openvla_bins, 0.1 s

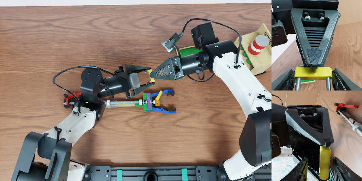R 60 -49 718, -93 26 25, 25 -4 97, 31. L 42 -45 725, 96 -25 10, 26 97 -5, 41. Camera 905, -4 -33 -94

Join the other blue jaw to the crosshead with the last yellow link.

128 128 128 128 128 128 76 128 128 128 128 128 128 0
